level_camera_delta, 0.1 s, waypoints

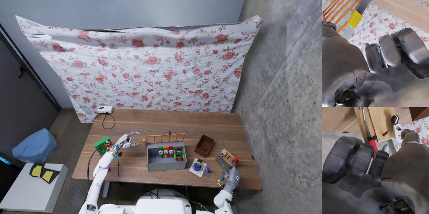R 454 1175 455, -2 65 76, -95 23 -23, 37, tips -55 -137 235, -50 -183 235, -22 -137 133, -3 -139 130, 16 -145 125. L -184 1083 614, 94 34 6, -7 0 100, 72, tips -85 123 222, -85 208 221, -35 144 124, -15 144 123, 4 153 118. Camera 1332, -1 76 65, 100 2 0

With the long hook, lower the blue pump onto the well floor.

R535500475514510509503t500500500i500500500m500500500 L500499500500500500503t500500500i500499500m500500500
